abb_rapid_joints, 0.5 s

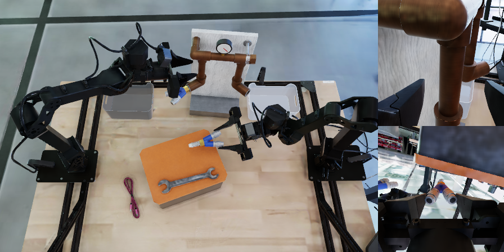R joints -16 95 24 69 -31 -15, 39 -56 182, -22 97 -3, -94 -22 -24, 58. L joints 37 86 63 13 23 4, 224 34 319, 22 -96 -17, -97 -23 0, 48. Camera -316 40 1032, 43 0 -90, 0 -100 -1
T_ROB_R: MoveAbsJ [-16.3,94.6,24.1,68.9,-30.9,-15.1], vmax, fine, tool0;
T_ROB_R: g_MoveTo 58.1;
T_ROB_L: MoveAbsJ [37.0,85.8,63.2,12.6,22.7,3.7], vmax, fine, tool0;
T_ROB_L: g_MoveTo 48.4;

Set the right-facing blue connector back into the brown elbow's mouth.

T_ROB_R: MoveAbsJ [-4.7,67.0,13.6,49.0,4.9,-71.3], vmax, fine, tool0;
T_ROB_R: g_MoveTo 17.1;
T_ROB_L: g_MoveTo 49.0;
